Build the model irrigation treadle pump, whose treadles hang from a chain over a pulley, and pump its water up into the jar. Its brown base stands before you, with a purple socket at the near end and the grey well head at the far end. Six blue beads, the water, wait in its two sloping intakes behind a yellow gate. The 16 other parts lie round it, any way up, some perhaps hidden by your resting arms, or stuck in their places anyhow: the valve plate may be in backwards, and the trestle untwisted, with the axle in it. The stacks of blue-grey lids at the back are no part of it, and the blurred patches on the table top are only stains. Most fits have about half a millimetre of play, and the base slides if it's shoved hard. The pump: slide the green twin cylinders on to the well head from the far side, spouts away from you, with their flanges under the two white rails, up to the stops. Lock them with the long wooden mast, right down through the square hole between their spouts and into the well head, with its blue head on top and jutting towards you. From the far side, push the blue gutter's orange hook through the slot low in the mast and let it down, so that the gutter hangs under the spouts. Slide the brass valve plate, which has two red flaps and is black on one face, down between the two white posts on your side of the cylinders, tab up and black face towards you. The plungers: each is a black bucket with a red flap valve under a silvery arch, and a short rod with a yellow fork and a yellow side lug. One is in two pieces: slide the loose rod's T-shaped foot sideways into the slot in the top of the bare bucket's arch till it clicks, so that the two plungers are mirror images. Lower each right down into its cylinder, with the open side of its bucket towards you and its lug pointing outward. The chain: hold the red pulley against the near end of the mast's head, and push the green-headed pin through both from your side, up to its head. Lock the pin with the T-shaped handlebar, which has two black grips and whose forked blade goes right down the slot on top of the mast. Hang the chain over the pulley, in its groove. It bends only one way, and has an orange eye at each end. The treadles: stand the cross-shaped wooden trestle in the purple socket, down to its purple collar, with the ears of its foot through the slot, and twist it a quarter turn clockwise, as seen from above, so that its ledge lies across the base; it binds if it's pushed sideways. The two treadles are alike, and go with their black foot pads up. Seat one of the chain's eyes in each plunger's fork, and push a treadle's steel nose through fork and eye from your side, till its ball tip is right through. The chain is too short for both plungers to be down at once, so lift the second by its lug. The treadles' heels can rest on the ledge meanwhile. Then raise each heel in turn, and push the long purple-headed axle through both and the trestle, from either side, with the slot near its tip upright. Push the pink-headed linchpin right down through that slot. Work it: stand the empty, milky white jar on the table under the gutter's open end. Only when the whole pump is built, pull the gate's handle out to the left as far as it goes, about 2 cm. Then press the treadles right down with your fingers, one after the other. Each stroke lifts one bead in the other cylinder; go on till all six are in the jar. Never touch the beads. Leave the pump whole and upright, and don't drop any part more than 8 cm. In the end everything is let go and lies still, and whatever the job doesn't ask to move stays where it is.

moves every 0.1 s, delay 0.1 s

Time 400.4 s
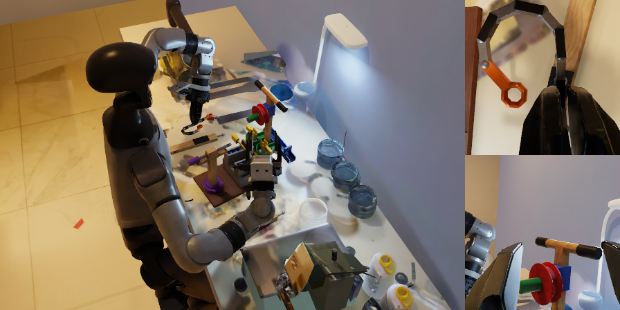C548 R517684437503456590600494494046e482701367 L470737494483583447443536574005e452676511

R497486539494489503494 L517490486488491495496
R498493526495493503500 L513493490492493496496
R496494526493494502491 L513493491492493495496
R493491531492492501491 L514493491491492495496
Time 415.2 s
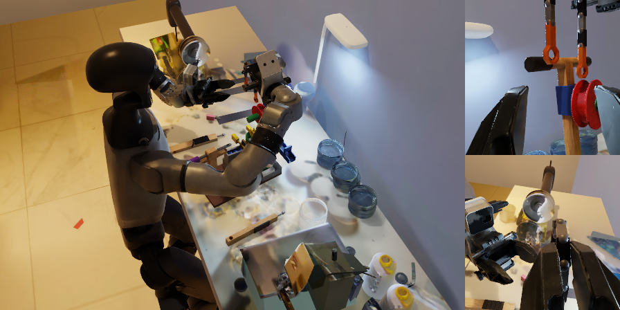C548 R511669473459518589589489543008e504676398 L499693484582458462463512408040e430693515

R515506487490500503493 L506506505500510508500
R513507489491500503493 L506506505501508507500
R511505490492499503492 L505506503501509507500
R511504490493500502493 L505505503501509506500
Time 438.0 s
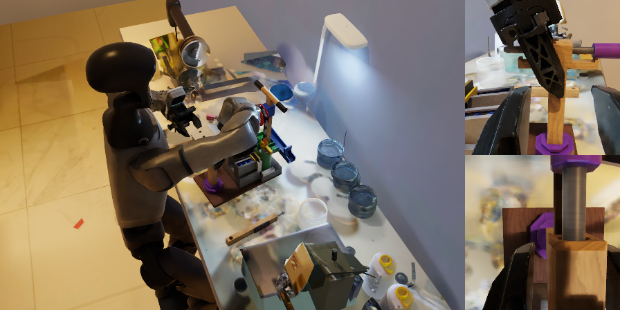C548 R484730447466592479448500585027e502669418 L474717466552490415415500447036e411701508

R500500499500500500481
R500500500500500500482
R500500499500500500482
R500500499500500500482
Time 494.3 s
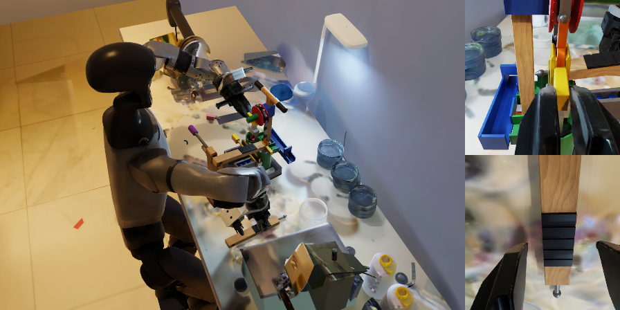C548 R516749414514599505455502589043e498669385 L511713477549521415414500450008e445688514

R502499501 L500498500
L500498501
L500498501
L500498501
L500498501
L500498501
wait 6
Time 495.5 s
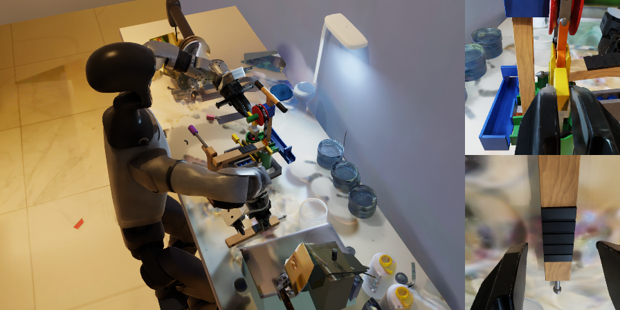C548 R517749414514599505455501590043e498669385 L511712477549520415414500450008e445688515

hold
R500502500499500502494
R500503500498499504494 L501499500
R500504499498499505500
R500504499498499505500
R500505498497500505500
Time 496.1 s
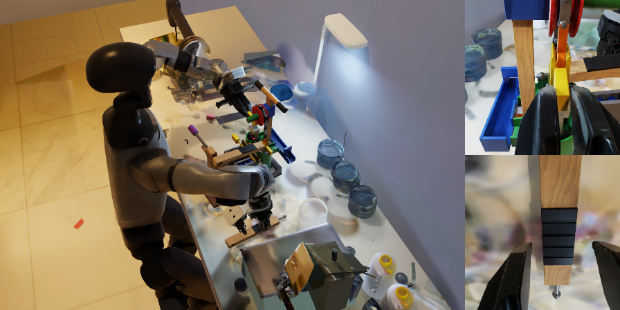C548 R517750414510599504454501589038e499670387 L511712477549520415414500450008e445688515

R499505498497500505500
R499506498498500504500
R500506498498500503500
R500505498
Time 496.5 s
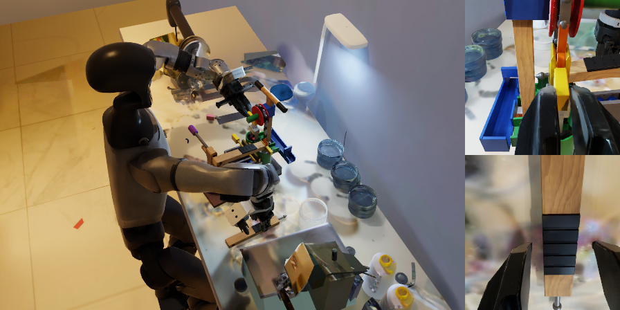C548 R517751414505600501454501589038e501671389 L511712477549520415414500450008e445688515

R501505498
R500506499
R501506499
R502505499
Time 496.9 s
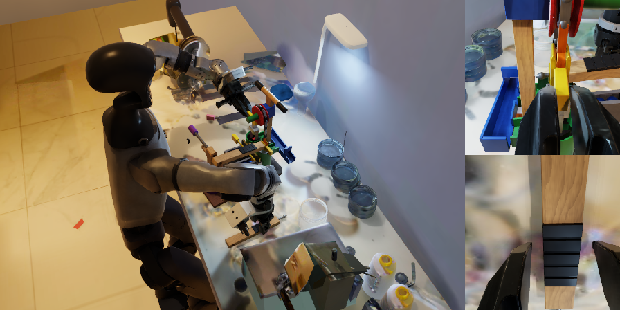C548 R517753414503600500454501589038e501672390 L511712477549520415414500450008e445688515

R502503499500499500462
R501502499500499500462
R501501499499500499477
R501500499499500499478
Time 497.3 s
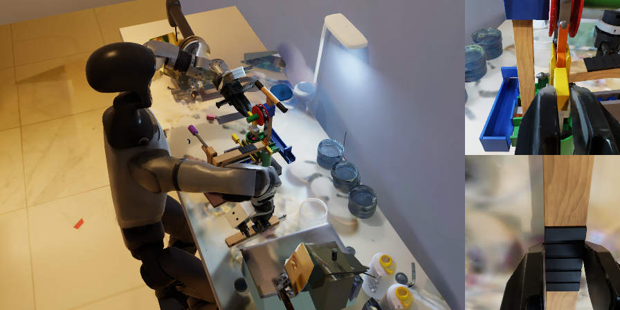C548 R517754414503600501454500589022e502673391 L511712477549520415414500450008e445688514

R500500499499500500478
R501501499499500500478e500503497
Re500503497
hold
hold
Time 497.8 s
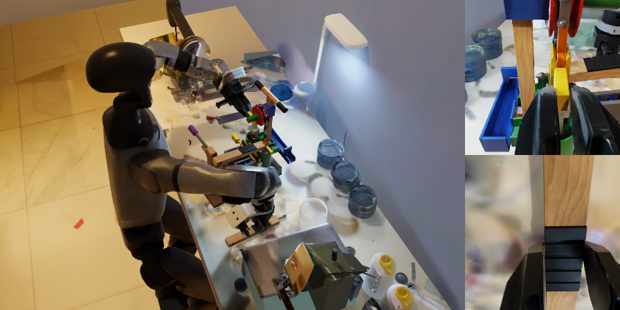C548 R517754414502600501454500589022e502674390 L511712477549520415414500450008e445688514

hold
hold
R499491500
R498483501
R492475504
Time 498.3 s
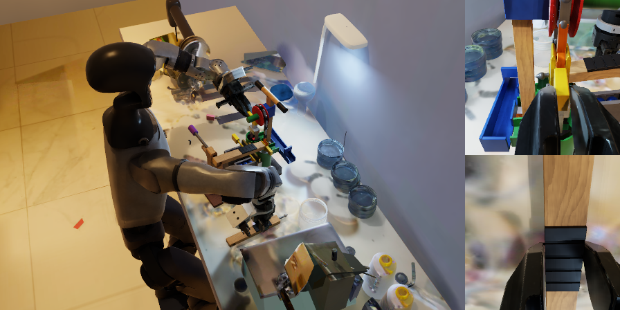C548 R518753414504600500454501589022e501673390 L511712477549520415414500450008e445688514

R487473506501501501490
R480466512502503501490
R474461517502505501490
R469456524502506503490
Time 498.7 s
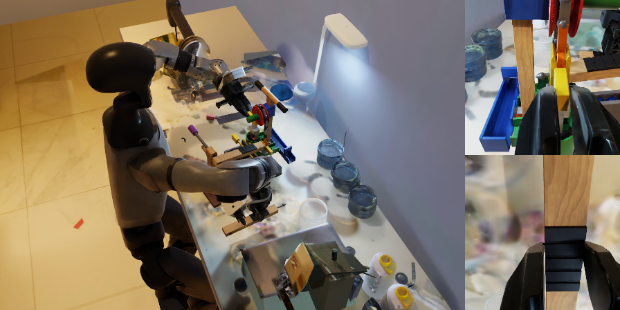C548 R514742416506600501456502590022e498666387 L511712477549520415414500450008e445688514

R467454527502506504490
R468454530503504507490
R469455532503503509490
R474459536503500511490
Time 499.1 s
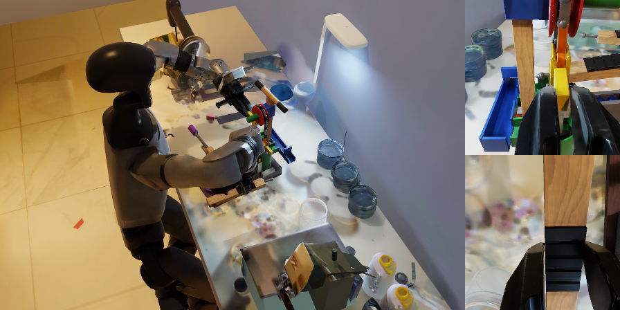C548 R505725426503600503461498592022e493658388 L511712477549520415414500450008e445688514

R480461539504498511490
R490469540504494512490
R498474540505491512490
R501483527505493508490
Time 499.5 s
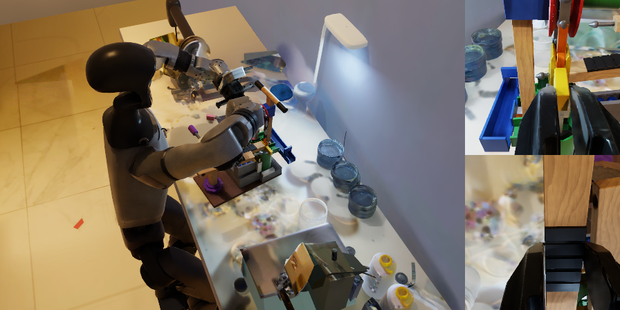C548 R499713438490599504457492590022e493653397 L511712477549520415414500450008e445688514

R497488525505496503490
R491494527503498501490
R487497530
R488496528503501501490
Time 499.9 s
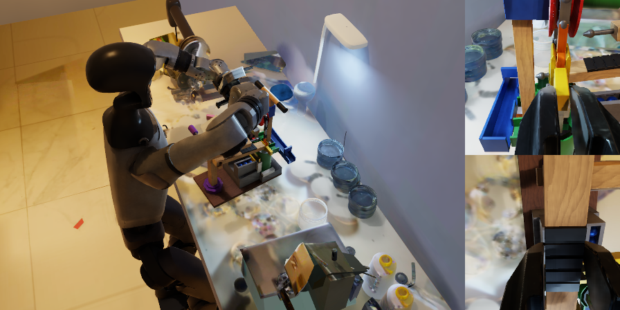C548 R497711447485599505451489587022e495654405 L511712477549520415414500450008e445688514

R490496523503502501490
R494496515
R495496513
R495496513502501499490
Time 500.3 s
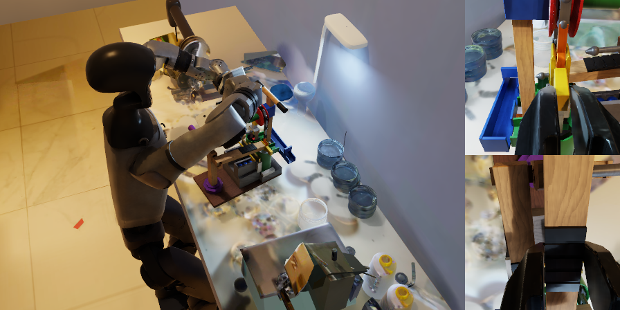C548 R494711453484599506452487587022e495653411 L512712477549520415414500450008e445688514

R494496513
R497496511503501498490
R498497509504501497490
R499498508504500496490
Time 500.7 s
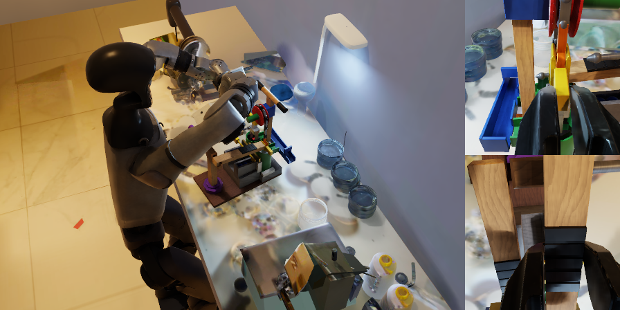C548 R493711457486599507452487587022e494653413 L512712477549520415414500450008e445688514

R500499506503500496490e500499498
R500499506503500496490
R500498506503500496490
R500498506503500496490
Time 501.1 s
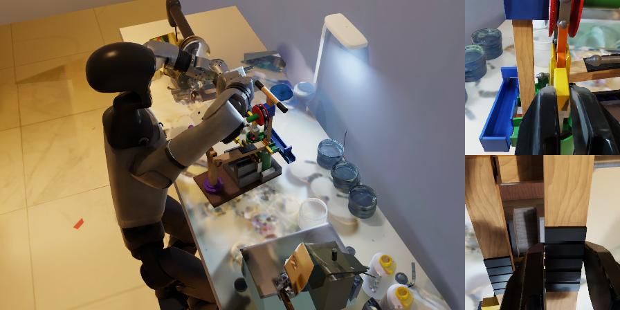C548 R493712458490599510451487586022e493652413 L512712477549520415414500450008e445688514

R500498507504500496490
R500498505503500497490
R500498503
R500497502
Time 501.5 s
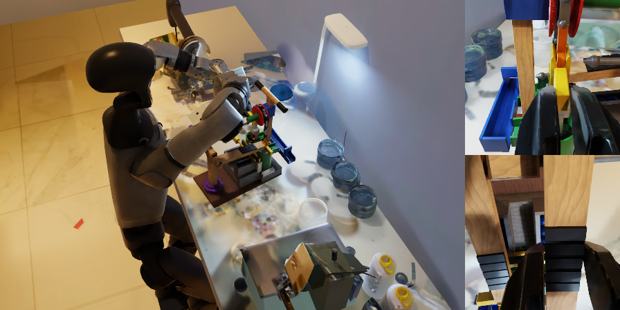C548 R493712460494599512451486586022e493651413 L512712477549520415414500450008e445688514

R500497502
R500497502
R500497502
R500497502
R500497502
R500497502
R500497502
R500498502
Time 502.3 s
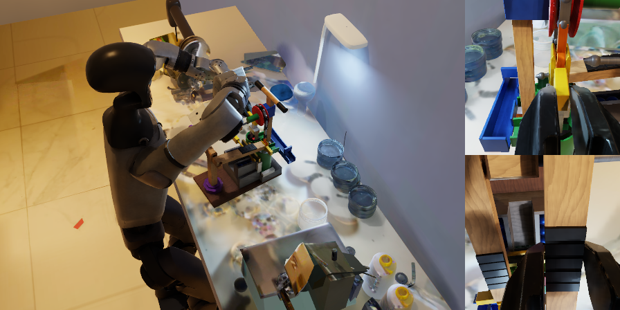C548 R493712460494599512451486586022e493651413 L512712477549520415414500450008e445688514

R501498501
hold
hold
hold
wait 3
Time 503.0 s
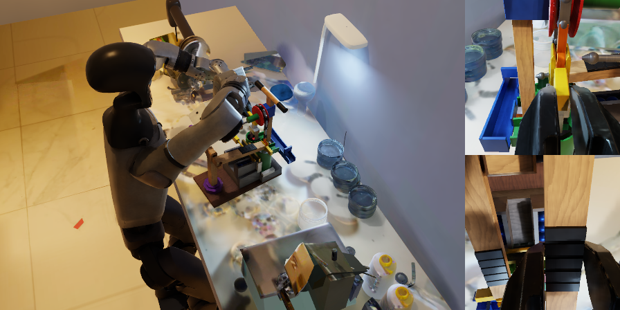C548 R493711460494599513451486586022e493651413 L512712477549520415414500450008e445688514

hold
R500501501
R502501502500501499490
R503501502
R504502502500501498490
R504502502
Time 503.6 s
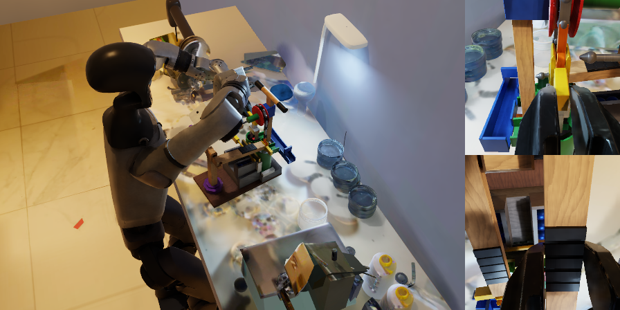C548 R493711461495599514451486586022e493651413 L512712477549520415414500450008e445688514

R505503502500500498490
R505503502
R505502502
R505502502
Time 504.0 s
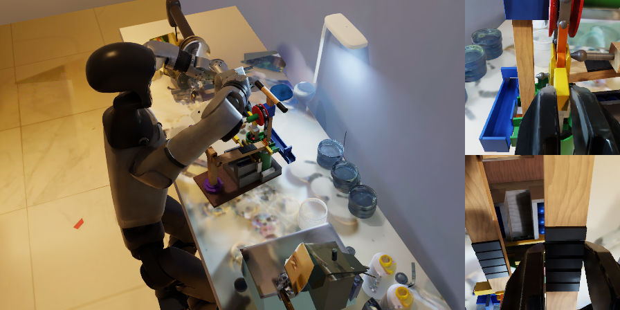C548 R495711462497599514452486586022e493652413 L512712477549520415414500450008e445688514

R505502502
R506501503
R506501503
R506501503
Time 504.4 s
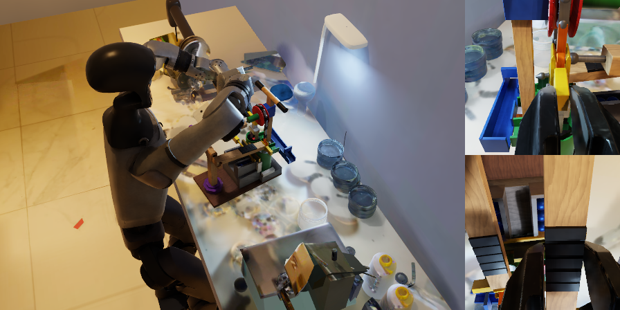C548 R496712462496599514451486586022e493652414 L512712477549520415414500450008e445688514

R507500503
R507500503
R506500503
R505501502
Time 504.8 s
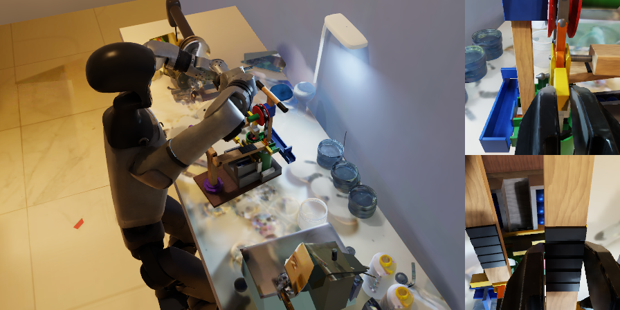C548 R498712463496599514452486586022e494654415 L512712477549520415414500450008e445688514

R506501503
R506500503
R506500503
R505500502
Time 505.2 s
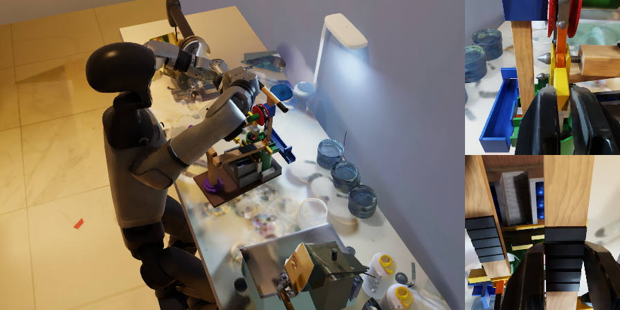C548 R500712464497599514452486586022e495655417 L512712477549520415414500450008e445688514

R505501502
R503501502
hold
hold
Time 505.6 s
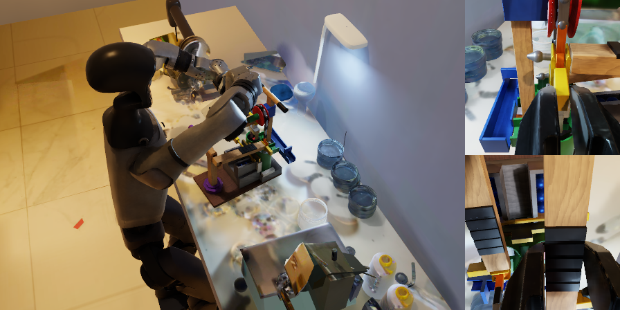C548 R501711465497599514451486586022e495655417 L512712477549520415414500450008e445688514

hold
hold
L500500500500500500515
L500500500500500500515
L500500500500500500511
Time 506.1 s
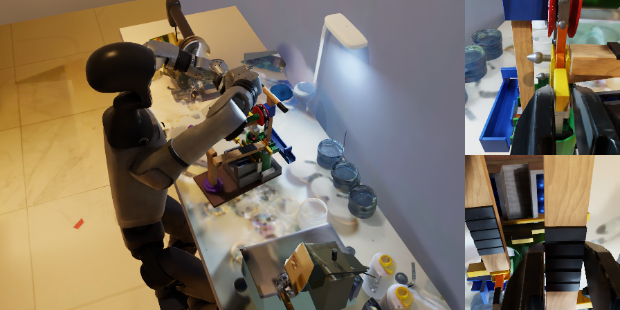C548 R501712465497599514451486586022e495656418 L512712477549520415414500450016e445688514

hold
hold
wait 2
L497499505
L495498509
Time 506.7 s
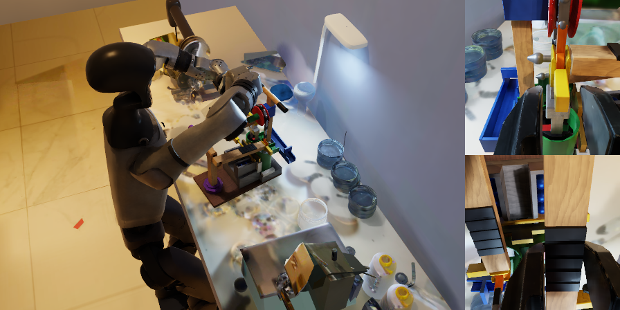C548 R501712465497599514451486586022e495656418 L511712477549520415414500450022e445688515

L495498509
L496498509
R500501499 L496498508
R500501499500500499490 L496498508
